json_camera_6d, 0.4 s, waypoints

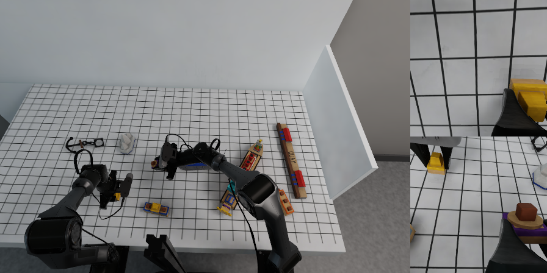R -186 111 973, -83 25 50, 3 -87 50, 31. L -354 233 970, 1 53 85, -9 84 -53, 31. Camera 988, 2 -54 -84
{"right": {"position": [-0.186, 0.111, 0.973], "rotation": [-0.556, -0.432, -0.710, 0.035, -0.865, 0.500], "gripper": 0.031}, "left": {"position": [-0.354, 0.233, 0.970], "rotation": [0.996, 0.077, -0.055, -0.094, 0.844, -0.528], "gripper": 0.031}}

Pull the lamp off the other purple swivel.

{"right": {"position": [-0.247, 0.120, 1.016], "rotation": [-0.492, -0.454, -0.742, -0.036, -0.841, 0.539], "gripper": 0.019}, "left": {"position": [-0.360, 0.244, 0.989], "rotation": [0.994, 0.102, -0.050, -0.113, 0.842, -0.527], "gripper": 0.018}}
